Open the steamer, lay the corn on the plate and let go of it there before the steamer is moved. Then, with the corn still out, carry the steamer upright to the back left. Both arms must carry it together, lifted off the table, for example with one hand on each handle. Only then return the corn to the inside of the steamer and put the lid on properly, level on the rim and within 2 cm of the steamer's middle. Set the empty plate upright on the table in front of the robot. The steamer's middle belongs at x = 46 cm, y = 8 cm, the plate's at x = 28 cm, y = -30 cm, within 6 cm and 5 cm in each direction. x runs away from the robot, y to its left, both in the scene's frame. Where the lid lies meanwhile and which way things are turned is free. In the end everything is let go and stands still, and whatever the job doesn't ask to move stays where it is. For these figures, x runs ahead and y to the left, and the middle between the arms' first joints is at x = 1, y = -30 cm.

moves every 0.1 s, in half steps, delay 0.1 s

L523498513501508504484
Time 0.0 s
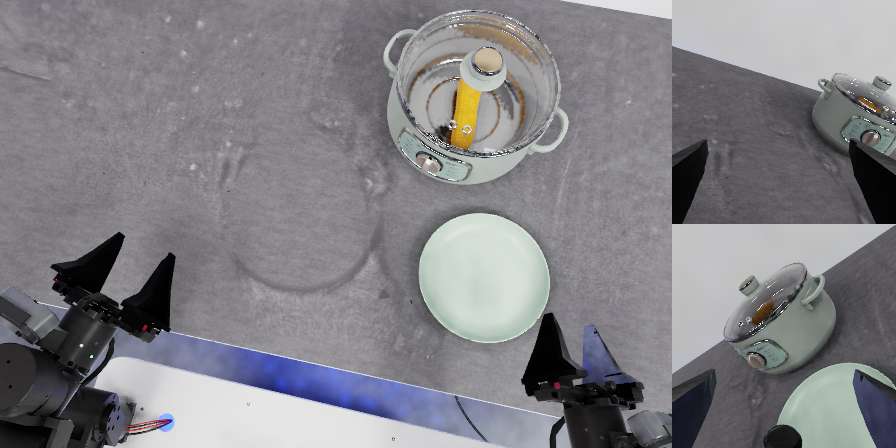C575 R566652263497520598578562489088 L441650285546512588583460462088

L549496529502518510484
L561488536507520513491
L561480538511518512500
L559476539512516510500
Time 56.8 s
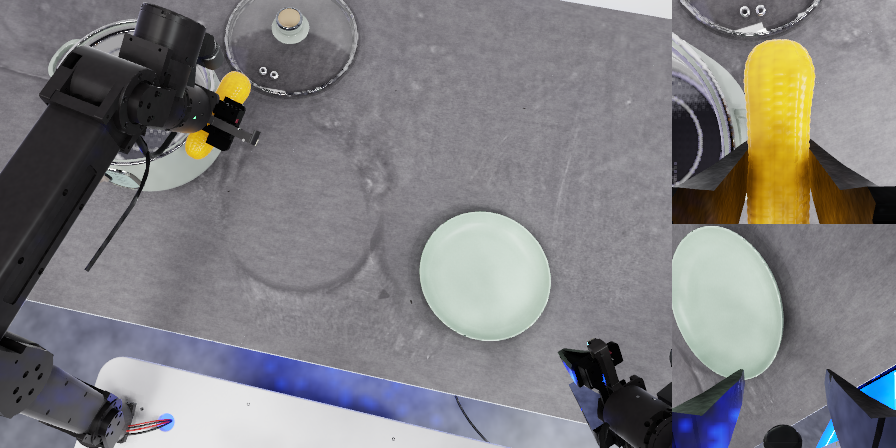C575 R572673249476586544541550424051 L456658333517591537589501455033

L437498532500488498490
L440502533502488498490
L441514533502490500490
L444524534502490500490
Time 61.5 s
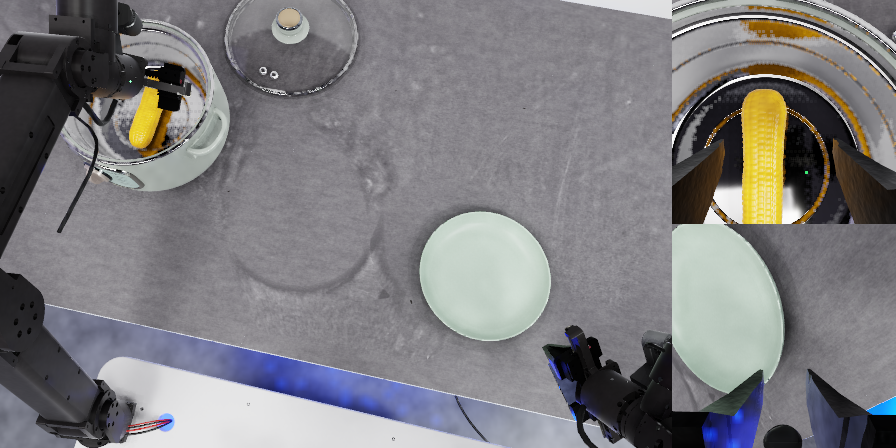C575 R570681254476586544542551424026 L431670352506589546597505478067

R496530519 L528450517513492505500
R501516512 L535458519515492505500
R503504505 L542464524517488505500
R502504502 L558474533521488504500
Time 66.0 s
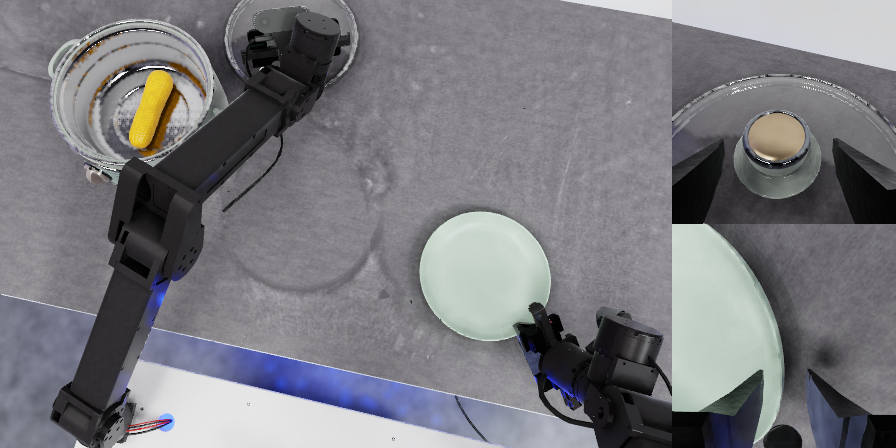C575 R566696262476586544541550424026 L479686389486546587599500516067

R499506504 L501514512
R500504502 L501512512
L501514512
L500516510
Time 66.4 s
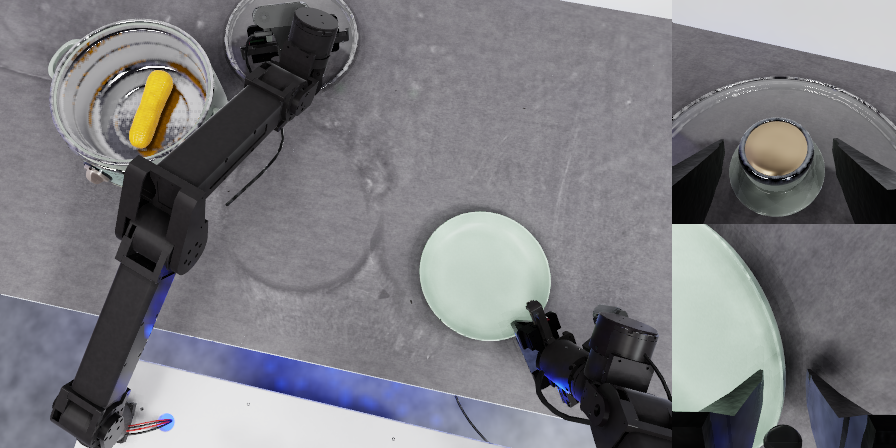C575 R566697263476586544541550424026 L479688392486546587599500516067

L502514508
L502508502
L502506500
L502506498
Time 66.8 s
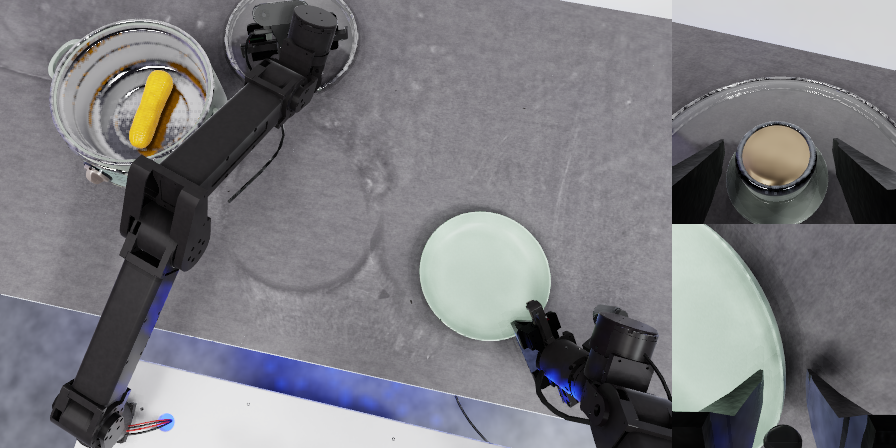C575 R566697263476586544541550424026 L479689394485547587599500516067

L502504498
L502504500
L504504499
hold
hold
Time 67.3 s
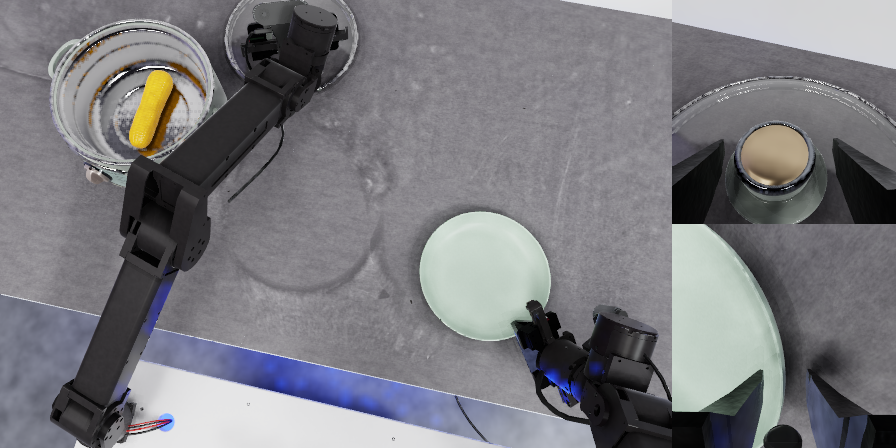C575 R566697263476586544541550424026 L479689394486547587599500516067

hold
hold
hold
hold
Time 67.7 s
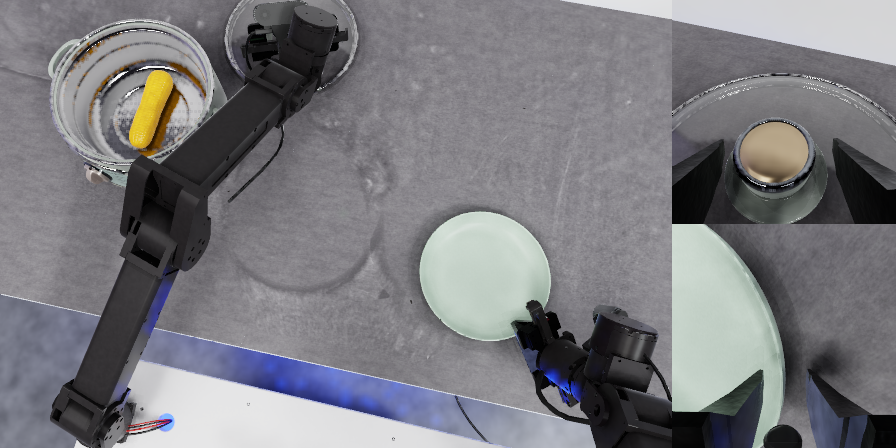C575 R566697263476586544541550424026 L479690394486548587599501515067

hold
R500500500500500500473 L500498500500500500460
R500500500500500500474 L500500500500500500460
R500500500500500500487 L502500500500500500460
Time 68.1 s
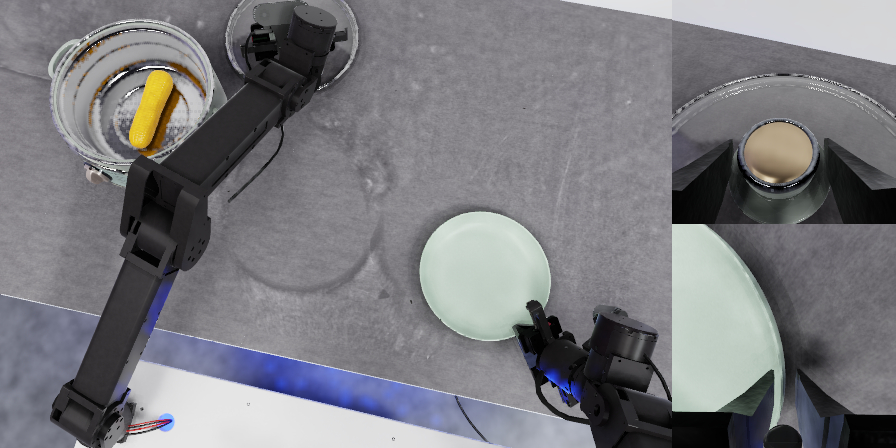C575 R566697263476586545541551424008 L479690394486548587599501516056

L502500500500500498460
L502500500500500498460
hold
R500494498 L502482502
R500486498 L503462504
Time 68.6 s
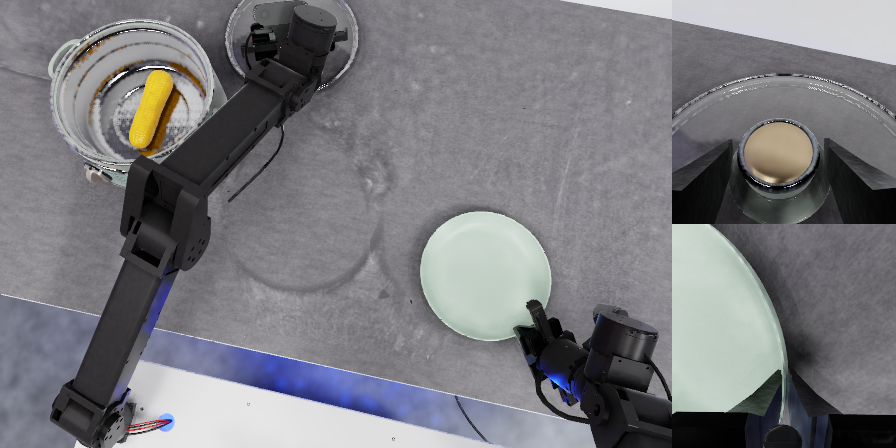C575 R566697263476586545541551424003 L479690394486549586599501516056

R500478498 L500440502
R500474502 L498422502
R499474504 L497414505510496498490
R497476507 L495406505514496497490
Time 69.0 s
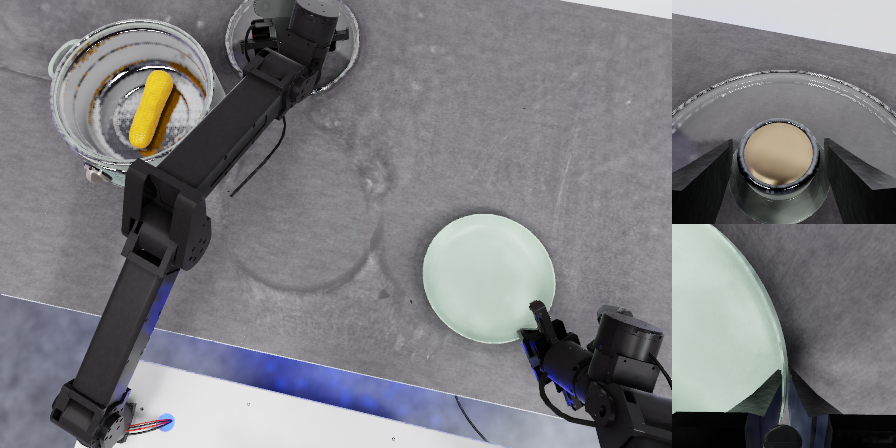C575 R566695262477587543541548423003 L479688392487554583599504514056

R497480507 L495406505516496497490
R498482509 L495412505516496497490
R498484509 L495422505516496497490
R498484509 L493428506514496497490
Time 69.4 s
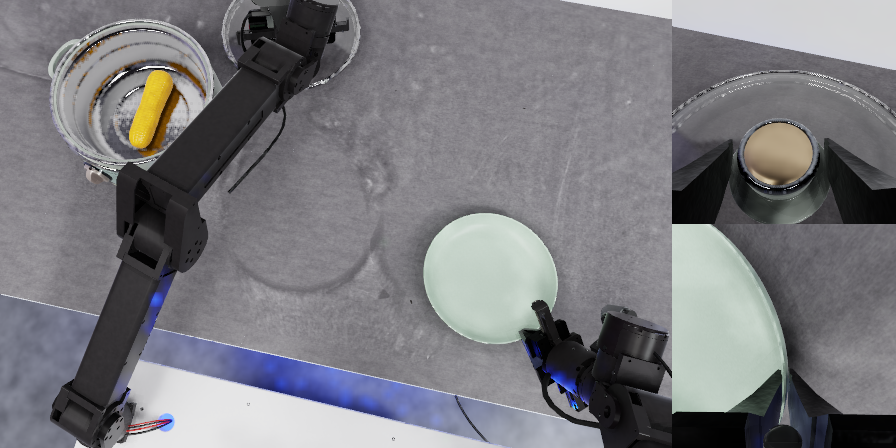C575 R566693262477588542541548423003 L479681391487554583599504513056

R498486509 L493428508514496497490
R498486509 L493430508514496497490
R498486509 L495428507516496497490
R498484511 L493428508516494497490
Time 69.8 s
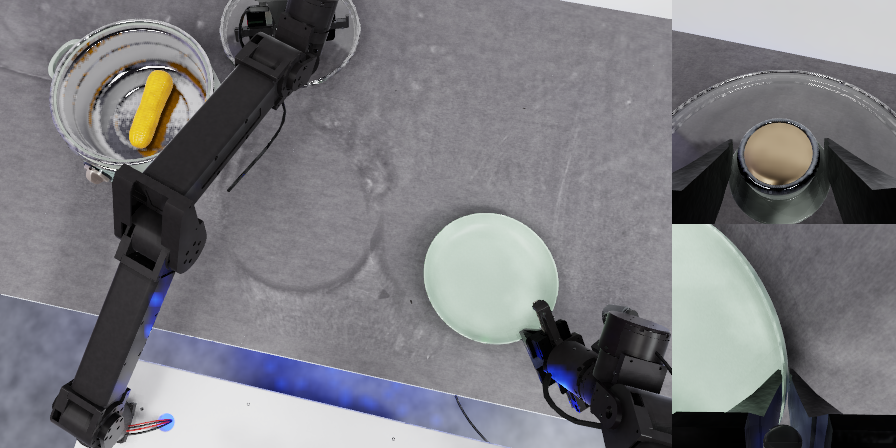C575 R566692262477588542541548423003 L479679391487554583599504513056

R498486511 L494432509516494497490
R498488509 L494438509516494497490
R498490509 L494446509516494497490
R498490509 L494446509516494497490
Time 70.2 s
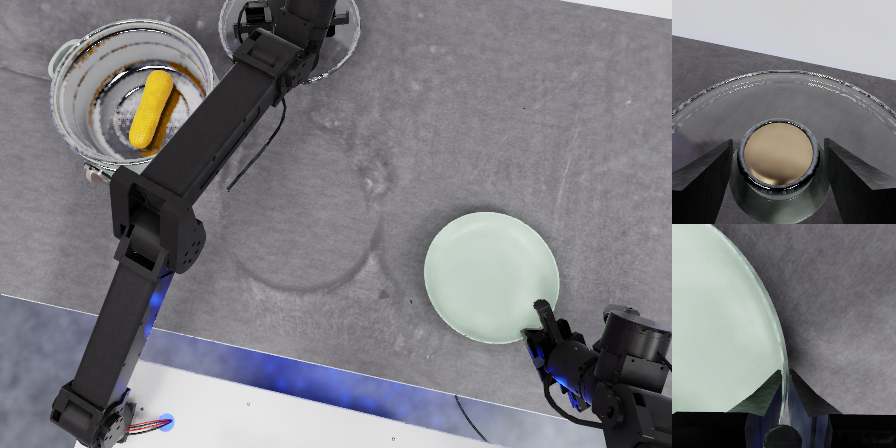C575 R566691262477588542541548423003 L479677391487554583599504513056

R498492509 L494446509516494497490
R497494507 L494446509516494497490
R497496505 L494452509514496497490
L497468505510498498490
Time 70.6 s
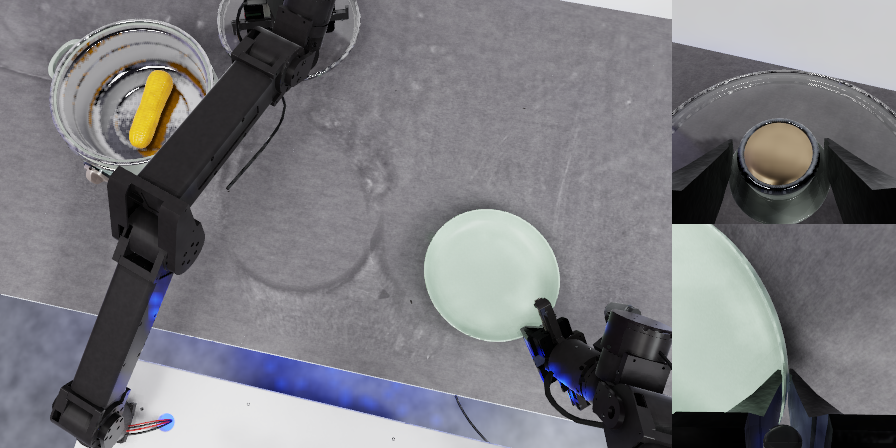C575 R566690263477587544541550423003 L479673391486551585599503515056

L498486502
hold
hold
hold
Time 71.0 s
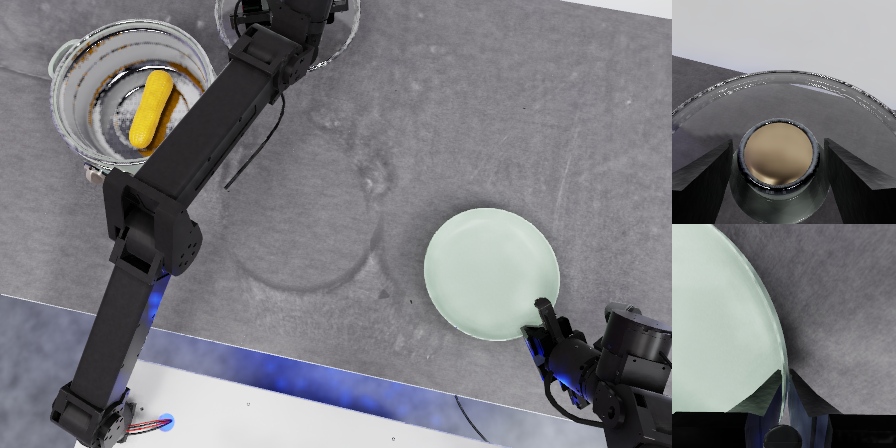C575 R566690263476587544541550424003 L478670392486548586599502515056

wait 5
R492500500 L503474487
R484498499 L507448474
R485500499 L508438472
R477502497 L504430471
R463500498 L495432468
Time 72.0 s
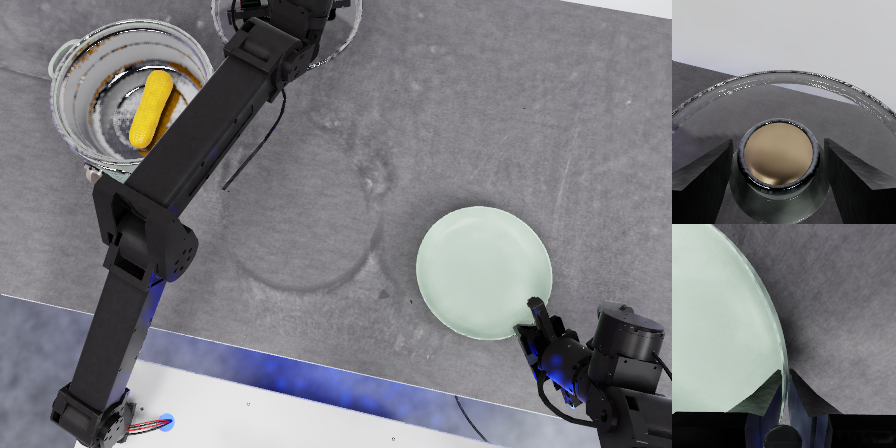C575 R562689263475586545542551425003 L479661388486548587599502515056

R465500497 L490444471
R457500499 L473452467
R444498497497506496497 L459460462
R463498498 L470472476
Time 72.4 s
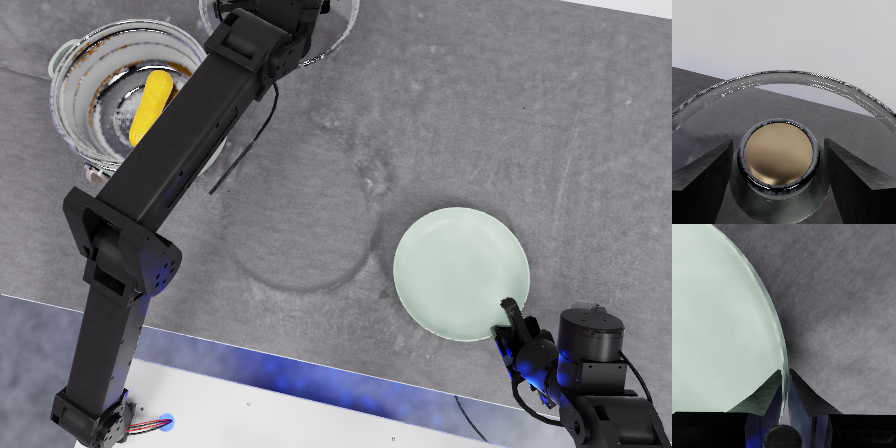C575 R553689263475586544543551425003 L476651382486549586599502515056

R464498502500508498497 L465474481
R451496502501506496497 L457484470
R433496502 L445490462
R435496503502506498497 L439484464
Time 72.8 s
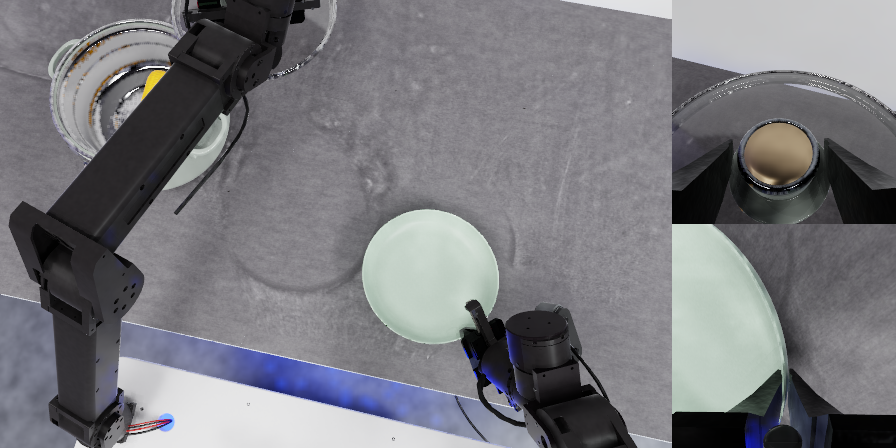C575 R541688262474586543543550425003 L467648376485550585599503516056

R435500503499508496497 L440486466505502495490
R435502503501508496497 L446492464503504495490
R437510503502508498497 L447496464
R439514503502508498497 L447496464
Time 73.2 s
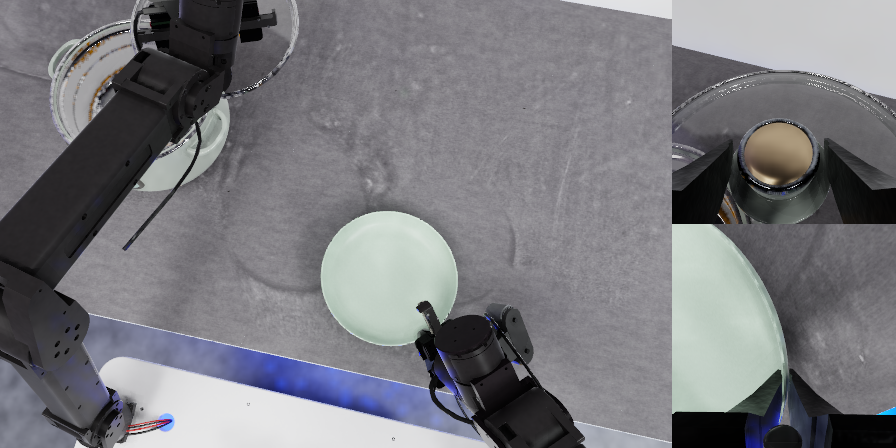C575 R527688261474587542543550425003 L454647368485549586599502516056

R446528505504508497497 L446496464
R452538506503508495497 L446496464
R477540507503506495497 L447498464
R495534507503506495497 L447498464504504497490
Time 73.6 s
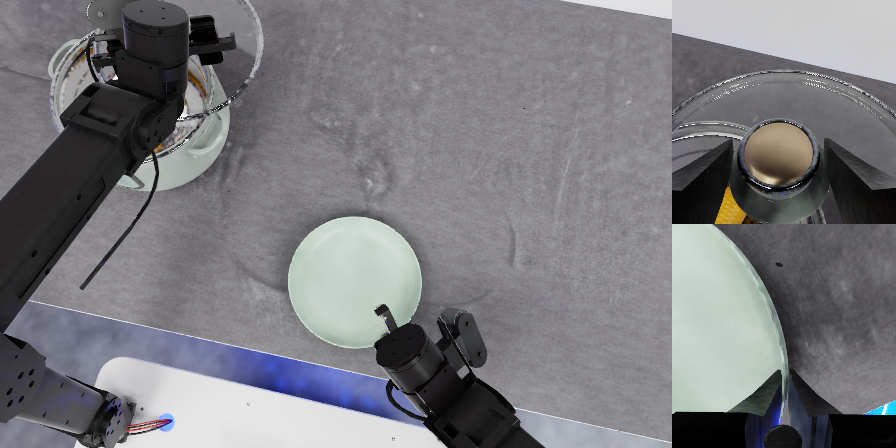C575 R515693260474587542542549424003 L441648360485549586599502517056

R508520509505506497497 L453500469504506497490
R509510506503504495497 L462498473504506497490
R511506502501504494497 L473498479504506497490
R511506502501504494497 L492496491504506497490
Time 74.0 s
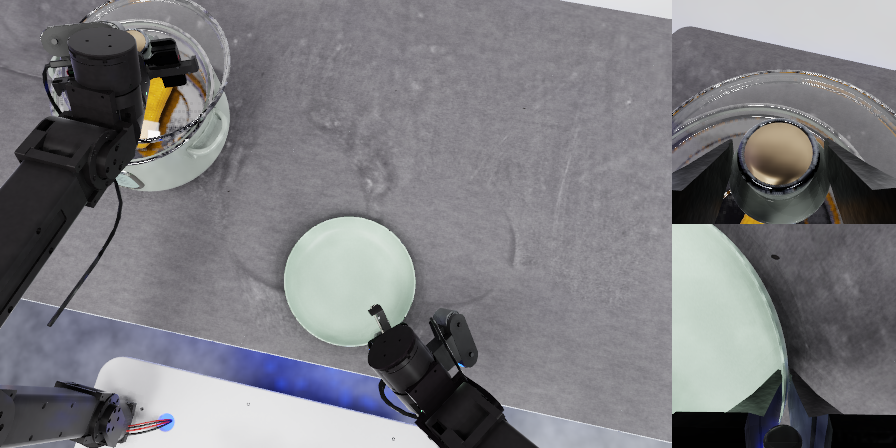C575 R514696261474586543541550424003 L430649353484549586599502517056

R513506501501502494497 L495496495504506497490
R513506501501502494497 L492496493504506497490
R510506500 L488496490
R508504500 L492494493
